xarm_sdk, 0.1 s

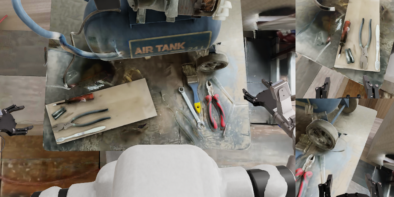R 287 -389 98, 77 25 -59, 35 -93 6, 70. L 256 423 124, 26 -66 -71, -93 -37 1, 70. Camera 104 15 1100, 18 -2 -98, -10 -99 0
right.set_servo_cartesian([287.2, -389.3, 97.7, 173.9, -53.7, 25.4])
right.set_gripper_position(850)
left.set_servo_cartesian([255.6, 423.5, 123.6, 179.5, -44.9, -67.7])
left.set_gripper_position(842)

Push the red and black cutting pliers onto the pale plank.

right.set_servo_cartesian([283.6, -343.2, 72.1, 174.4, -53.9, 24.6])
left.set_servo_cartesian([255.7, 423.5, 123.7, 179.5, -44.9, -67.6])
left.set_gripper_position(848)
